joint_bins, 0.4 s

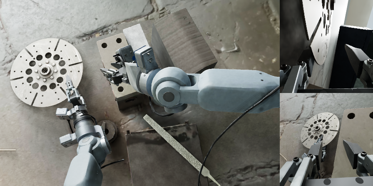R joints -13 55 -53 101 99 -12 41, 517 48 285, 56 44 -70, 31 -90 -32, 39. L joints 48 -82 7 -33 -134 -11 36, 588 190 51, 96 6 -28, 27 13 95, 51. Camera 141 58 1331, 25 -7 -97, -28 -96 0

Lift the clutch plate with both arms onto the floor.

130 117 126 134 123 124 125 100 125 131 141 129 124 118 120 142
